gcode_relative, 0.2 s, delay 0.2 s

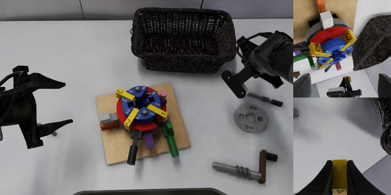R 417 -274 115, 49 -20 -85, 74 61 28, 14. L 249 170 218, 44 -59 -68, 89 23 39, 65. Camera -9 9 698, 50 -1 -87, -1 -100 1

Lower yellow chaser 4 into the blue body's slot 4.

T1 G91 G1 X-6.2 Y-1.3 Z7.6 A5.0 B-0.7 C-6.4 S0.0
T2 G91 G1 X0.0 Y0.0 Z0.0 A0.0 B0.0 C0.0 S65.7
